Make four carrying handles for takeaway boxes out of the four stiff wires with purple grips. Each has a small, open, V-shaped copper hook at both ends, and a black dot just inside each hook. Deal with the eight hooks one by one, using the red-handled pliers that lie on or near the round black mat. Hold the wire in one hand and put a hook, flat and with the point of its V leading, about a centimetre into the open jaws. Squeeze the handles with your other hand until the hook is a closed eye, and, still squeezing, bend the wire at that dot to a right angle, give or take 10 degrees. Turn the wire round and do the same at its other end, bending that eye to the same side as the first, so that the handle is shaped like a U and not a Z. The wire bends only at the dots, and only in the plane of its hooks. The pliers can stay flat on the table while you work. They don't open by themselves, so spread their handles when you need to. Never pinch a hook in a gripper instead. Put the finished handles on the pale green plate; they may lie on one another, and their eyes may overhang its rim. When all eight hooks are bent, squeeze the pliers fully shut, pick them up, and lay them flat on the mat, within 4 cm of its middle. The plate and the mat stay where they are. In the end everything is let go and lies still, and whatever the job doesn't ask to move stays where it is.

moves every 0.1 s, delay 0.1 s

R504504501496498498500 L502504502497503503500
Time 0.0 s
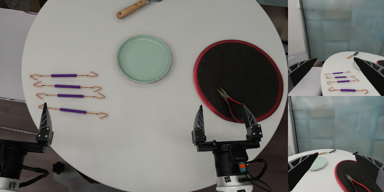C568 R555664312493495600600500507108e544652171 L436657308508503600600500492107e451650167

R507508503491496497500 L504507503494507507500
R512508504488495495500 L505508505493510511500
R514509506487494494500 L506509506492511513500
R515509506486494494500 L506510506491512513500
R515510506486494494500 L507510506491513513500
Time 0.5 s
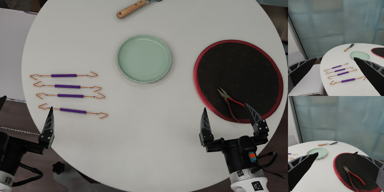C568 R559670314485517597599495516108e553654173 L438662310521519596596513477107e440651170

R515509506486493494500 L506510506491512513500
R515510506485493493500 L505511506491512513500
R515509507486494493500 L506510506491512513500
R515509507486494494500 L506511506491512513500
R516512507485494494500 L507511506491513513500
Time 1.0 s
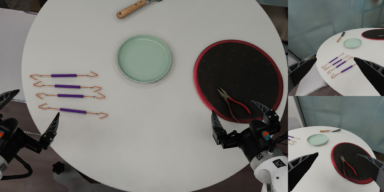C568 R566678316477546586595491530108e571656182 L442669312534542584584527453107e421651180

R516513507486493494500 L506512506490513513500
R515515507485493494500 L505511506490512513500
R515517506485494494500 L505511506491512513500
R514516506485493494500 L506512506491513513500
R515518506484493494500 L505513506491512513500
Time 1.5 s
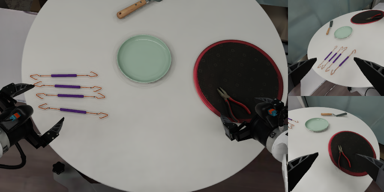C568 R573686318474571566589492544108e591652197 L445675315539564566564533430107e403646196

R516517507485494494500 L504514506491512513500
R515518506485494494500 L504515506490512513500
R515518505484493494500 L503515506490512514500
R516517506484493494500 L504515506491512513500
R515514506487495494500 L504515506491512513500
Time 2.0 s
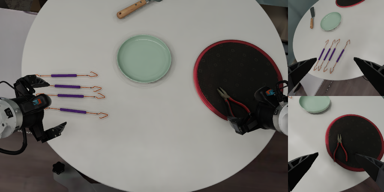C568 R580696320476589539582498557108e606641215 L448683317535583544539530413107e393638218

R512512505490496495500 L504515506490512513500
R506507503494498498500 L504514507490511513500
R503501502 L506514507491511512500
L508514507491512511500
L507513506491511511500
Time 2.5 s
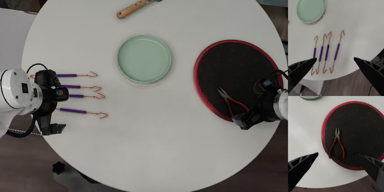C568 R584700322479594527579501561108e609636226 L450691319520596521513519403107e395634239

L506508505495507507500e507489526
L506507504496506505500e505486523
L500508503495506507500
L502507503495506507500
Re503495500 L504506503496505505500
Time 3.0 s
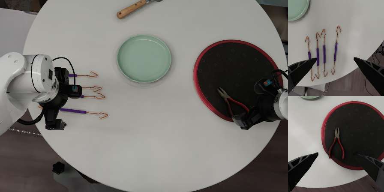C568 R584700322479594527579501561108e609636226 L451696321509599508498509400107e400630252

Re504495500 L504506503496505505500e508487519
L504506502496505505500e508484520
L501505503496505506500
L502504502497504504500
L502502502
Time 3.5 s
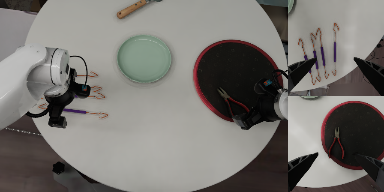C568 R585700322479594526579501561108e610635226 L453699322501600500489501401107e404625260

L501500500e499494503
Le498493503
L498499501
hold
hold
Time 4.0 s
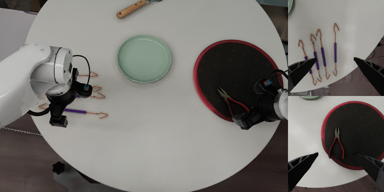C568 R584700322479594526579501561108e610634226 L453699322500600500488500401107e405624262

hold
R500505500500500500460 L500505500500500500460
R501509500500501500460 L500509501500500500460
R501513499500501500460 L501513499500500500460
R501514498500501500460 L503515499500500500460e502496504
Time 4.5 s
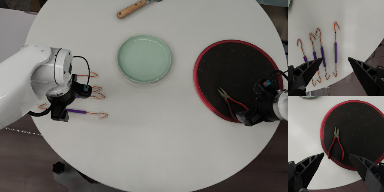C568 R585702322479594527580500560069e609635226 L453702323500600500488500401068e405624262

R501514498500501500461 L503516499499500500464e502495505
R501513499500501500477 L500513501500500500480
R501508499499501500492 L501508500500500500494
R500508499 L501508499
R500508500 L502509500
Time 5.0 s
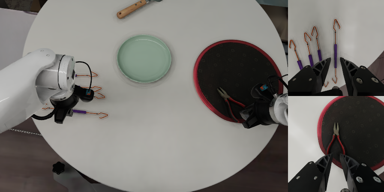C568 R585707322480594527581500559024e608638225 L453708323500600500489500401026e406624263

R500508500 L502510499e502497504
R500505500 L502507499e501494504
R500506500 L499505501
R500507500 L500506501
R500508499 L501507500
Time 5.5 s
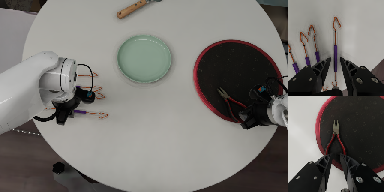C568 R585710322480594527581500559024e607639226 L453711323500600500489500401026e407624264

R500506500 L501506499
R499503499 L501503499
L501502500
L501501500
L501501499
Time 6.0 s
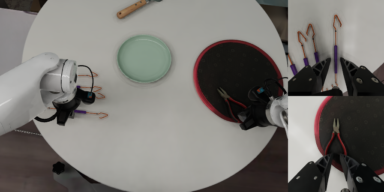C568 R585712322480594527581500559024e606640226 L453713323500600500489500401026e408625264

L502501499
hold
hold
hold
hold
R500500500500501500534 L500500500500500500473
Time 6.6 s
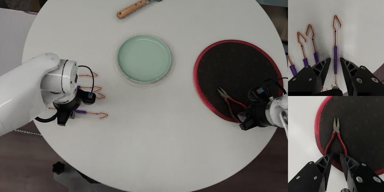C568 R585712322480594527581500559024e606640226 L454713322500600500488500401026e408625264

R500500500500501500534 L500500500500500500473
R500500500500500500521 L500499500500500500488
R500500500500500500507 L500498500500500500494
R500499500500500500507 L501492500500500500494
R500498500500500500507 L501486499500500500494
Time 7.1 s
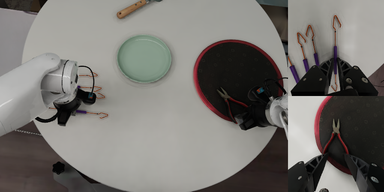C568 R585712322480594527581500559050e606640226 L454713322500600500488500401007e408625264

R499493499500500500507 L509487495500501500494
R498488498500499500507 L518491491500503500494
R493490493501496500507 L526495486500504500494e504494506
R488494487501493500507 L530497484501505500494e507495508
R483498481500491500507 L530498484501506500494
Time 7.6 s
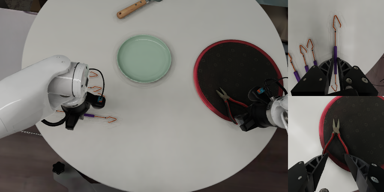C568 R583709319479594527579500562050e608638224 L462709317500600499485499401007e409623266

R481498480500491500507 L531498484500505500494
R480499479500490500507 L531498484500504500494
R481499479500490500507 L532498484500505500494
R481500479500491500507 L531499483500505500494
R481500480500490500507 L532498483500505500494
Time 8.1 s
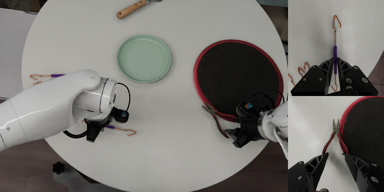C568 R574708309475594523567500574050e610635218 L478708309500600500477500403007e414624269

R481499480500490500507e507488495 L531499483500505500494
R481499479500490500507e507488495 L531499484500505499494
R481500478499490500507 L526504488500504499494
R481501478499490500507 L522510490
R481500479500490500507 L515513493e514504504
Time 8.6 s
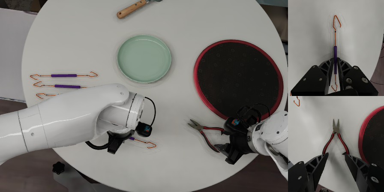C568 R564708298471594518553500585050e613630215 L493709302501600500470500404007e422626272

R480500479500490500507 L511512496e512503503
R481500479500490500507 L504506500
R482500480500491500507 L501502500
R489500487500494500507
R490501490500495500507
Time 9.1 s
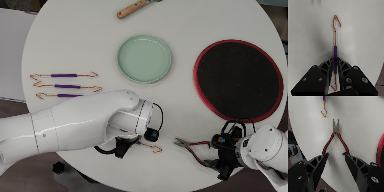C568 R555708288468594513538500593050e615627213 L497713300501600500470500405007e426628273

R491501490500495499507
R490501489500495500507
R494500494500497500507
R497504496500499500507
R498506498500499500507
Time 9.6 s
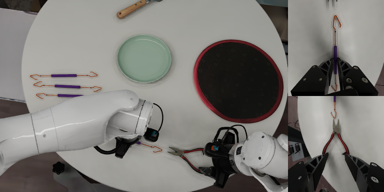C568 R551709284468594510531500595050e615627213 L497713300501600500470500405007e426628273

R498507498500499500507
R499504499500499500507
R499504501500500500507
R500506502500500500507
R500506501500500500507
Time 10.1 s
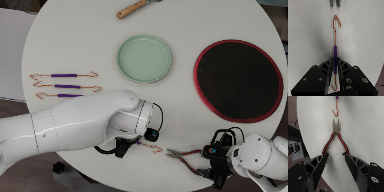C568 R550712283468594510530500595050e614628213 L497713300500600500470500405007e426628273

R501503500500500500507
R500500501501500500507
R500500501501501500507
R501500501500501500507
R501500501500500500507
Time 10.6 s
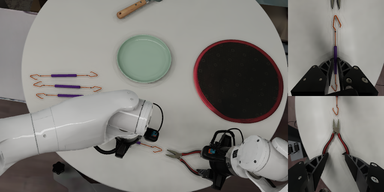C568 R550713283468594510530500595050e614629213 L497713300500600500470500405007e426628273

R500500501500500500507
R500500500500500500507
R500500500500500500507
R500500500500500500507
R500499500500500500493
R500498500500500500493
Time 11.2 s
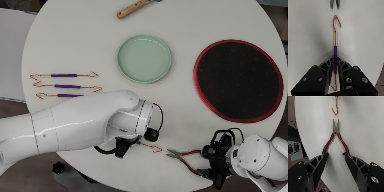C568 R550713283468594510530500595050e614629213 L497713300500600500470500405007e426628273

R500491500500500500495
R500484499
R500489500
R500497500
hold
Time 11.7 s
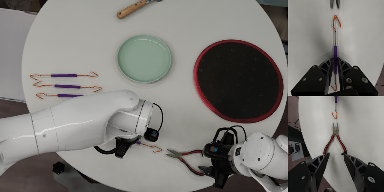C568 R551709284468594511530500595044e615627213 L497713300500600500470500405007e426628273

hold
R500501499500500500540 L504500500
R500502499500500500540 L507500499
R500502499500500500531 L510500497
R500503499500500500512 L511500496
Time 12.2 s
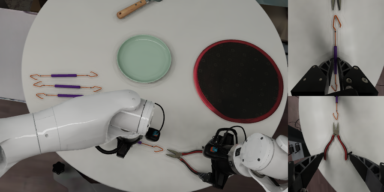C568 R550709283468594510530500595081e615627213 L498713300500600500471500404007e427628273

R500502499 L508500497
R500504500 L507499497
R500507500 L507500497
R500506500 L508500497
R500506501 L505500498
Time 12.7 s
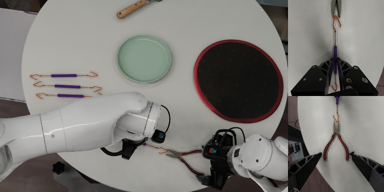C568 R550711283468594510530500595088e614628213 L501713299500600500471500404007e430629274

R500507501 L503499499
R500505501
R500502501
hold
hold
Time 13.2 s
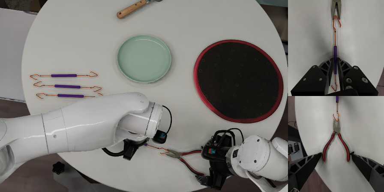C568 R550713283468594510530500595088e614629213 L502713299500600500470500404007e430629274

hold
hold
hold
L499501500
L498502500
L498502500
L498501500
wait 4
R500500500500500500460
R500500500500500500460
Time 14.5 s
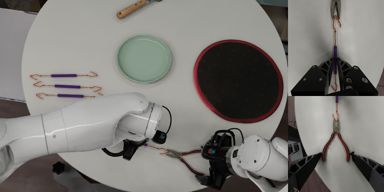C568 R550713283468594510530500595081e614629213 L502713299500600500470500405007e430629274

R500500500500500500460
R499500499500500500460
R499500499500500500460
R499500499500500500460
L503501505500508500494
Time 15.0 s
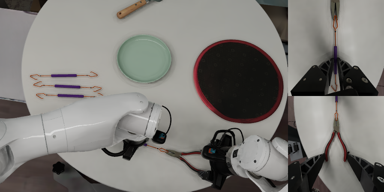C568 R551713283468594511530500595062e614629213 L501713299500600500470500405007e430629274

L505501510500517500494
L506500512501519501494
L507500512501519501494
L508500511500519500494
L509500511500519500494
